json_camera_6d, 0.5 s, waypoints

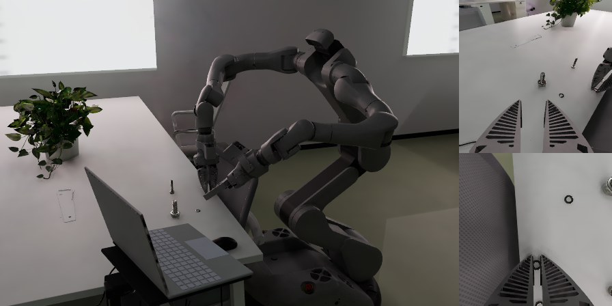R -85 159 1933, 5 99 14, -97 9 -24, 13. L -62 138 1620, -69 50 52, 41 -32 86, 46. Camera 829, 0 -94 -34
{"right": {"position": [-0.085, 0.159, 1.933], "rotation": [0.250, 0.125, -0.960, -0.967, 0.087, -0.240], "gripper": 0.013}, "left": {"position": [-0.062, 0.138, 1.620], "rotation": [-0.595, -0.804, -0.010, 0.411, -0.316, 0.855], "gripper": 0.046}}

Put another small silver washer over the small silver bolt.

{"right": {"position": [-0.109, 0.129, 1.930], "rotation": [0.162, 0.050, -0.985, -0.986, 0.045, -0.160], "gripper": 0.010}, "left": {"position": [-0.063, 0.138, 1.620], "rotation": [-0.594, -0.805, -0.011, 0.412, -0.316, 0.855], "gripper": 0.047}}
